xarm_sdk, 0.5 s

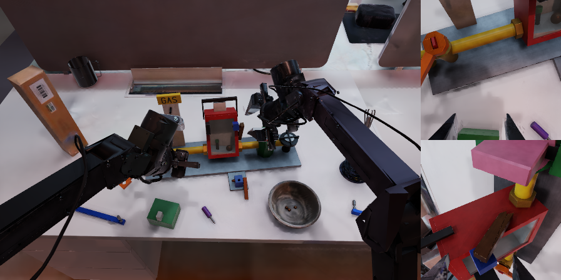R 507 -56 160, 40 48 -78, -85 -12 -51, 47. L 368 138 170, 57 -7 -82, -13 -99 0, 29. Camera 0 1 707, 63 7 -77, 6 -100 -4
right.set_servo_cartesian([506.8, -56.5, 160.1, -147.1, 21.1, -69.0])
right.set_gripper_position(455)
left.set_servo_cartesian([367.8, 137.6, 170.3, -180.0, -35.1, -7.5])
left.set_gripper_position(277)

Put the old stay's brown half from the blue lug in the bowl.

right.set_servo_cartesian([507.2, -53.8, 156.3, -147.4, 21.3, -68.8])
right.set_gripper_position(467)
left.set_servo_cartesian([367.7, 137.6, 170.3, -179.9, -35.0, -7.6])
left.set_gripper_position(291)
